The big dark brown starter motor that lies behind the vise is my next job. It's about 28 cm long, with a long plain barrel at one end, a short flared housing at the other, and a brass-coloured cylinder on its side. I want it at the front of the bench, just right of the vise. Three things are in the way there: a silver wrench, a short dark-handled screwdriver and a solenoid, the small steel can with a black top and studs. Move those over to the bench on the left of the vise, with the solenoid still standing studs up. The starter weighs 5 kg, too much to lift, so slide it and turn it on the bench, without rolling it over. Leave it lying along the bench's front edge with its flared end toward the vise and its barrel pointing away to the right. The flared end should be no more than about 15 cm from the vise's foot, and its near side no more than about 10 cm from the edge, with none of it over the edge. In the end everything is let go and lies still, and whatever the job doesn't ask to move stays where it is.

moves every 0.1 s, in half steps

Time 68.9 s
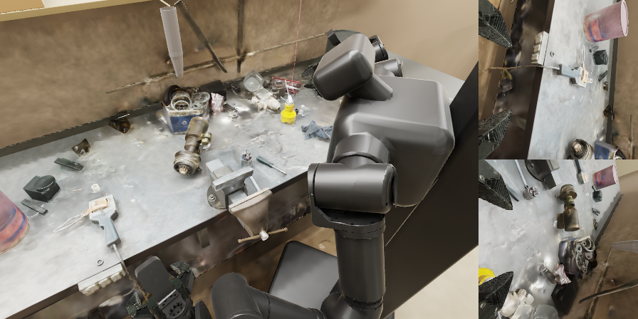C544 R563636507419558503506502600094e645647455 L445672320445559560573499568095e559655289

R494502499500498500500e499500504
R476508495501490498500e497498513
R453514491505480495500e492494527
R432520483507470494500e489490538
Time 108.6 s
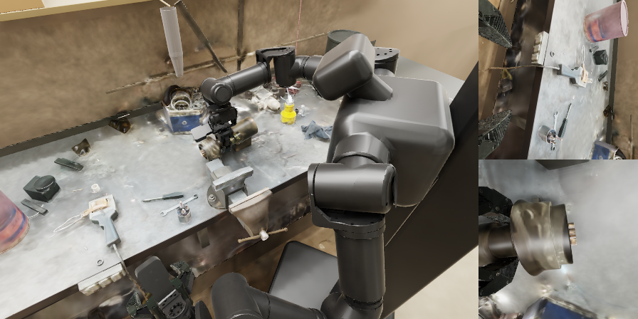C544 R482693473490591540455460579051e543602473 L445672320445559560573499568095e559655289

R546512512498512492490e509474518
R546508513501508494490
R550508513499508494490
R563508514499510494490e522476532
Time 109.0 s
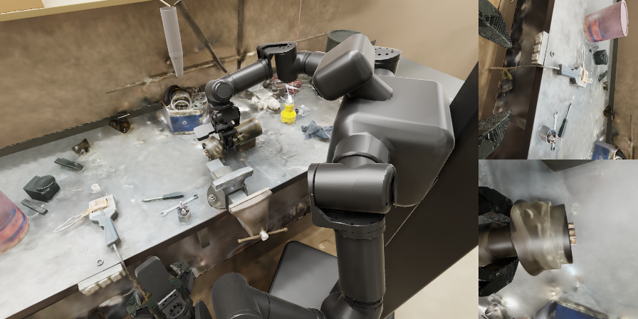C544 R487693473493592539460461583051e545599476 L445672320445559560573499568095e559655289

R561510512498506490490e517466527
R542506512501502494490
R543506508499504494490
R545508506499504494490
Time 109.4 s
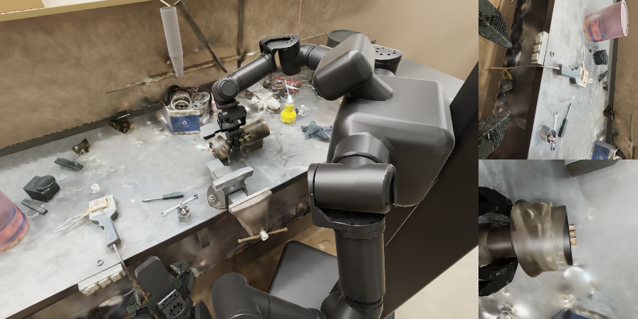C544 R494693474496592538461463584050e547595480 L445672320445559560573499568095e559655289

R544508502499504494490e512476516
R543506498499502494490e512472514
R546504495496502493490
R548504493496502493490
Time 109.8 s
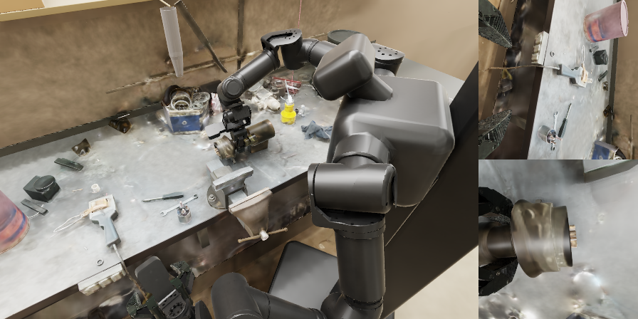C544 R499693473497593537463464586050e550592483 L445672320445559560573499568095e559655289

R543504492497502495490
R541508490497502495490
R540510488495502495490
R542508488495502495490e513488511
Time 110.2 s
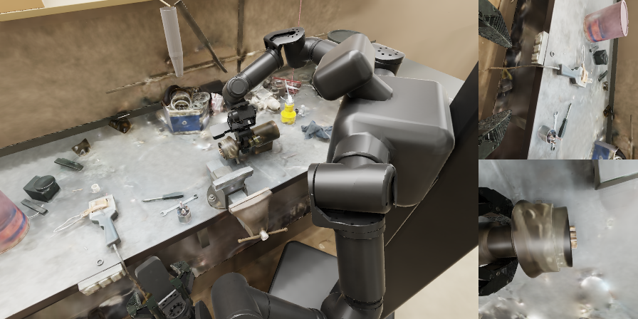C544 R504693472498593536464465587050e553591486 L445672320445559560573499568095e559655289

R546510485494502493490e511488510
R547510482494500491490
R547510482494500491490
R549510480494502491490
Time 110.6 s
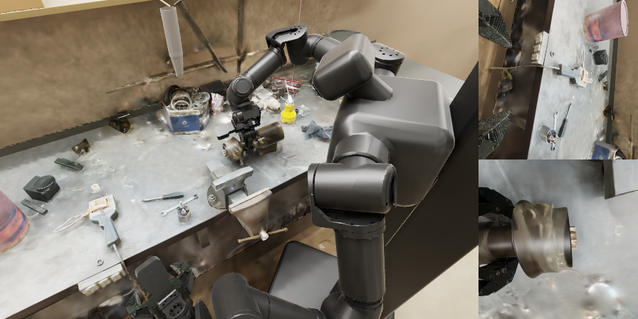C544 R509693470499594534465467588050e555589488 L445672320445559560573499568095e559655289

R549508480494502491490
R549508480492500494490
R549508482492500494490
R549506482494500493490
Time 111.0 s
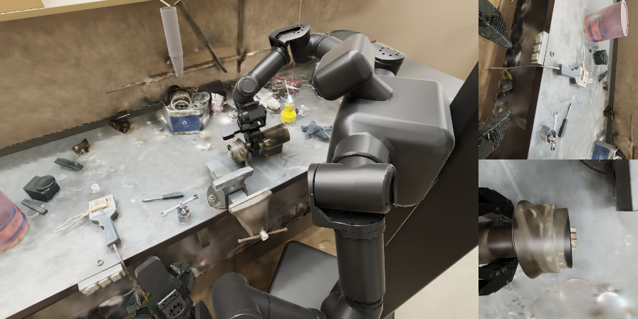C544 R515694467500595532465470589049e558589490 L445672320445559560573499568095e559655289

R545506483494500493490
R545508483494500493490
R543510483494500493490
R547512482494498493490
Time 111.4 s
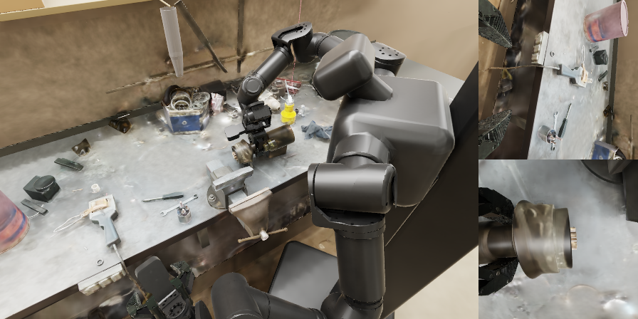C544 R519694465500595530465472589049e561589492 L445672320445559560573499568095e559655289

R549514480494498491490
R551516480494498491490
R551514480494500491490
R547512482494500491490
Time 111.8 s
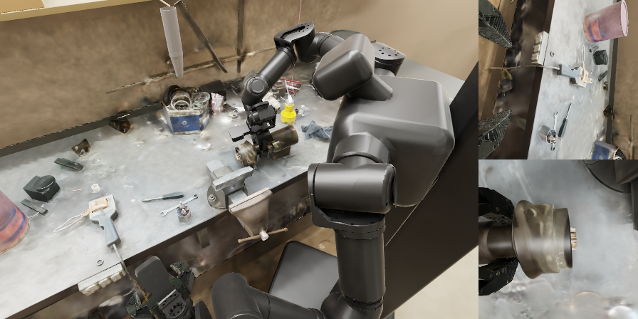C544 R523694463500596529464474590049e563589494 L445672320445559560573499568095e559655289

R545514483493498489490
R545514483494498491490e507498504
R547512480494498491490
R553512479491498490490
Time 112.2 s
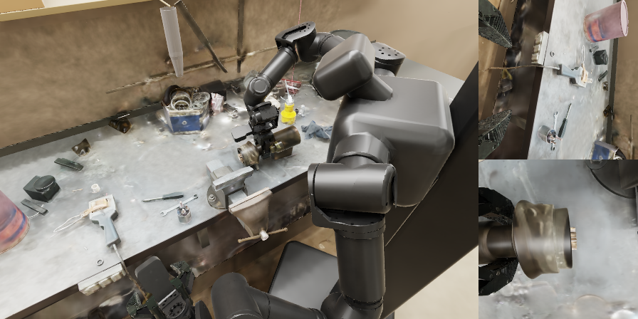C544 R526694462501596527464475590049e564589494 L445672320445559560573499568095e559655289

R551510480491498490490e507496504
R541510482494498491490e502494501
R536508487496498493490
R532506488496498493490
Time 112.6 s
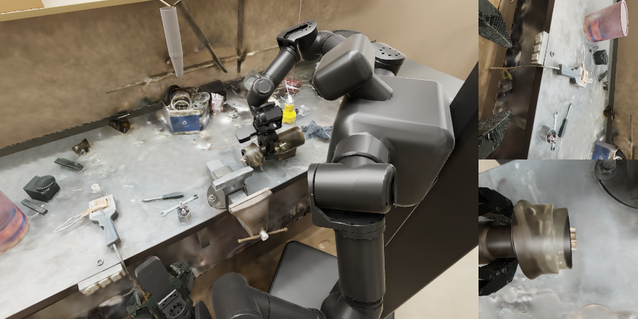C544 R529694460502597525462477590050e566589495 L445672320445559560573499568095e559655289

R532504488496500493490
R540506486496498491490
R536508485496498491490
R526510490496498493490
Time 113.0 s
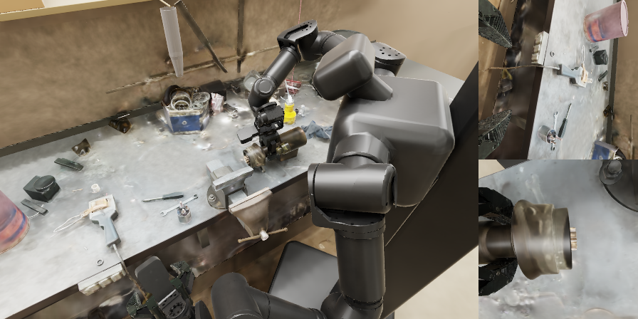C544 R531694459503597525462478590050e566589496 L445672320445559560573499568095e559655289

R526508490497500495490
R528506489495498495490
R530506487494498493490
R528506489496500493490
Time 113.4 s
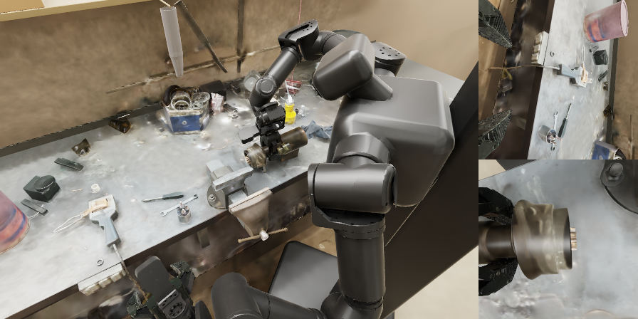C544 R532694459502597524462479590050e567589496 L445672320445559560573499568095e559655289

R526506490496500493490
R528508489496498493490
R528506487496498493490
R528506487496498493490
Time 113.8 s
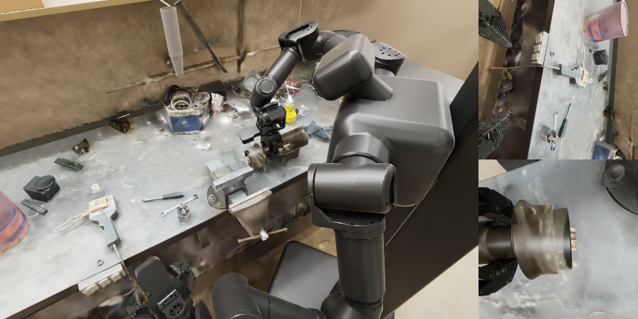C544 R533694458503597524462479590050e567589496 L445672320445559560573499568095e559655289

R528508487496498493490
R528508489496498493490
R530506487496498493490
R530506487494498493490
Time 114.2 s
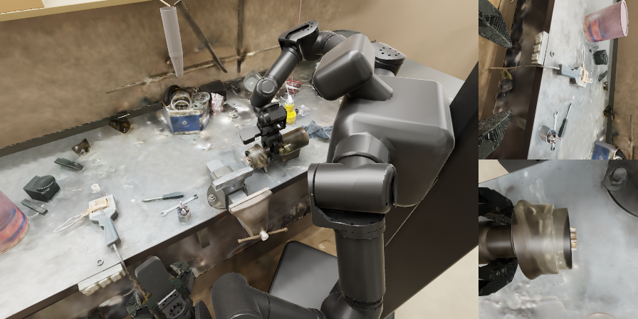C544 R534694458503597524461479590050e567589496 L445672320445559560573499568095e559655289

R530506487494500493490
R526508490496500493490
R524508490497500495490
R522506490497500495490
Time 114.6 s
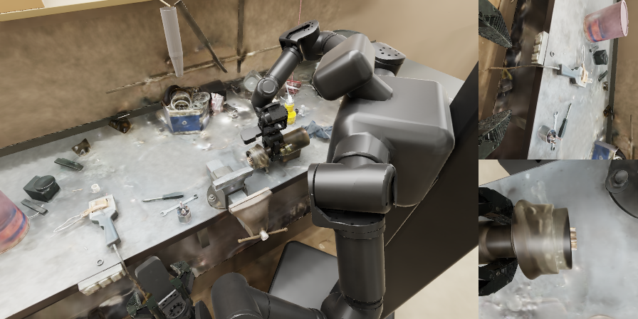C544 R535694458503597523461480590050e568589496 L445672320445559560573499568095e559655289

R522506490496498493490
R523504492496498493490
R500500500500500500490
hold
R502498500
R502496501
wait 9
R502498500500496498490
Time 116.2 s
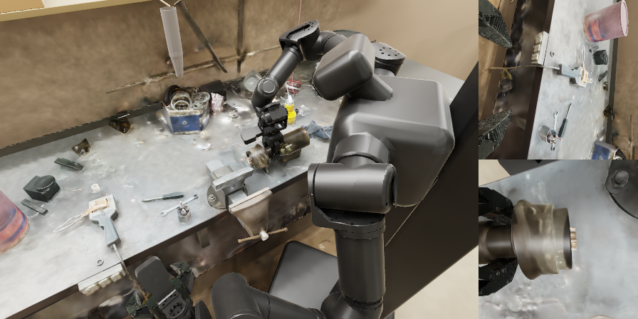C544 R535694457503597523461480590050e568589496 L445672320445559560573499568095e559655289

R504500499500494498490
R504502499500492500490
R504502499500490500490
R503500497500488500490
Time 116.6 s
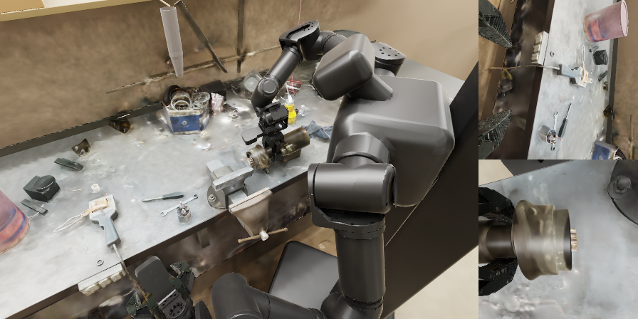C544 R535694457502597522457481588050e568589496 L445672320445559560573499568095e559655289

R502500500500486500490
R502500500500486500490
R502498500502488500490
R500500502502490500490
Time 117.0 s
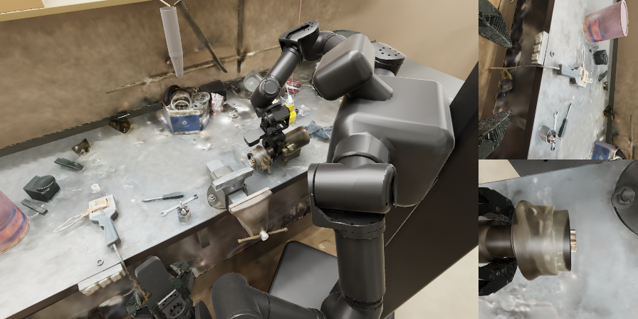C544 R536694456501598522450481585050e567589496 L445672320445559560573499568095e559655289

R500502502502490501490
R499502502502494501490
hold
R499500504
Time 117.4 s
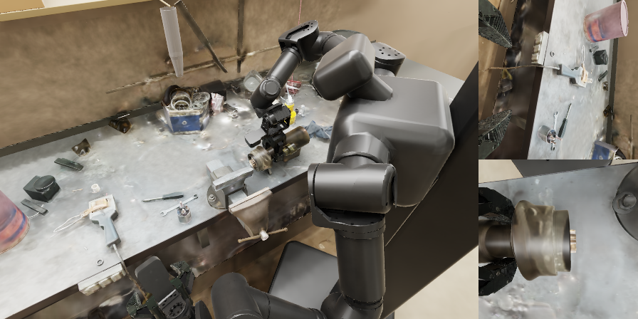C544 R536694456500598522448481583050e567589496 L445672320445559560573499568095e559655289

R499500504
R500500500500500500490
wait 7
R500500500500500500514
R500500500500500500513
R500498500500502500516
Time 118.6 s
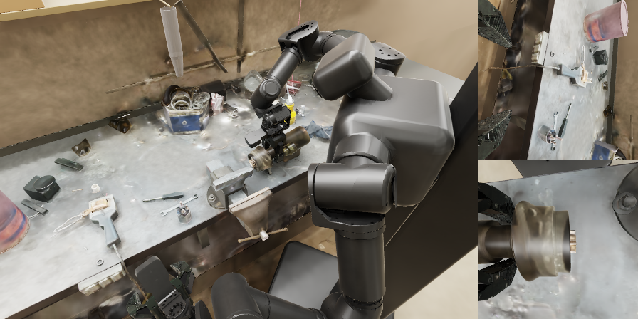C544 R536695456501598522448482584059e567589496 L445672320445559560573499568095e559655289

R498496500500502500510
R498472499500500502506
R498448492
R497420486
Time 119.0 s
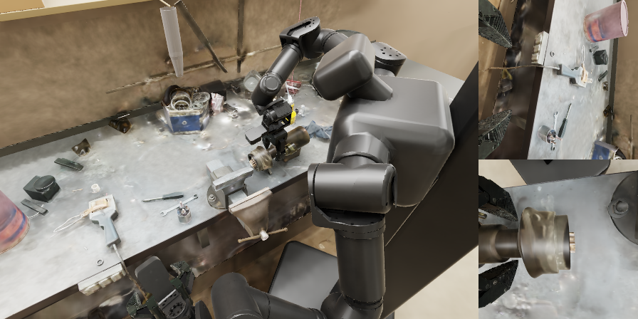C544 R537688454501598521449482584066e567585496 L445672320445559560573499568095e559655289

R494402485
R489384482
R485372479e500390475
R482392484503500505500e502396473
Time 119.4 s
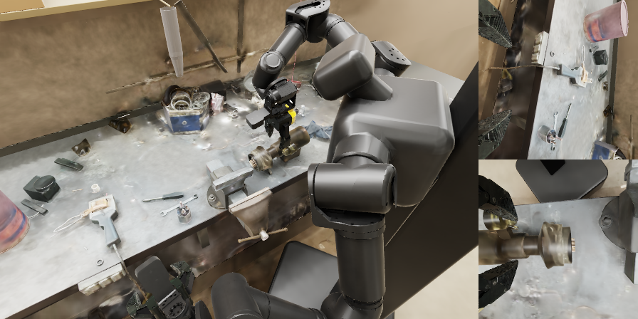C544 R537666448503598520449484584066e568570494 L445672320445559560573499568095e559655289

R482414494505500505500
R489454498
R489482505
R493496504
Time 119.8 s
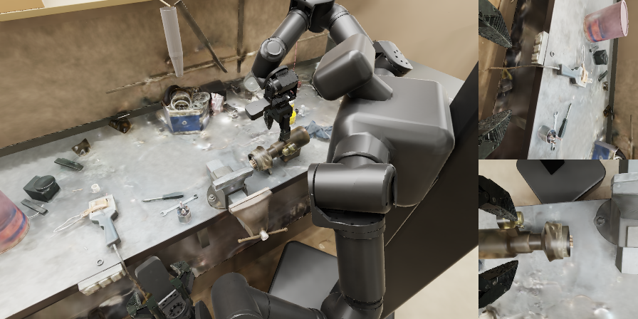C544 R536658447502598522449482584066e568562491 L445672320445559560573499568095e559655289

R495498503
R497498503
R497498503
R497498503
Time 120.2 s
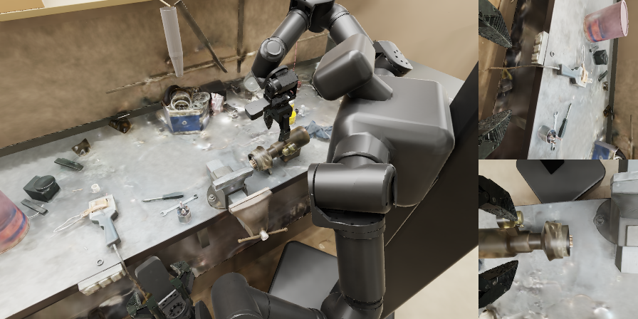C544 R536658447501598522449482584066e568562491 L445672320445559560573499568095e559655289

hold
hold
hold
hold
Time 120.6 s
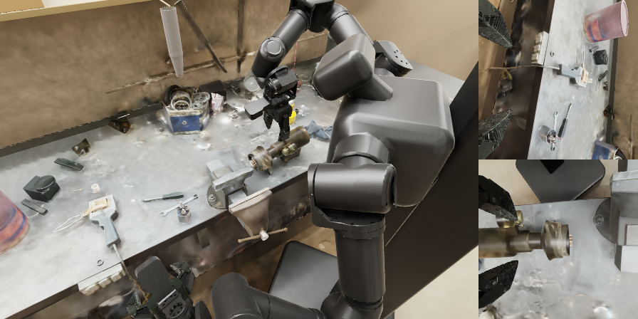C544 R536658448501598522449482584066e568562491 L445672320445559560573499568095e559655289

hold
hold
hold
hold
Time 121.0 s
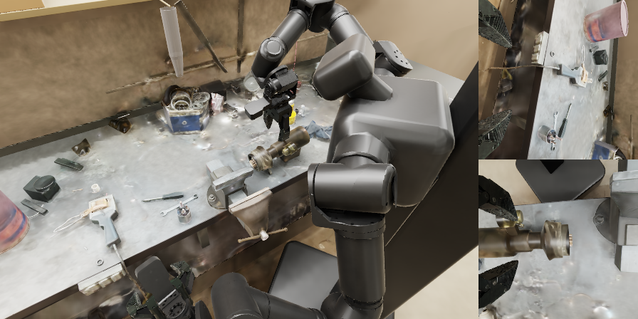C544 R536658448501598522449482584066e568562491 L445672320445559560573499568095e559655289

done
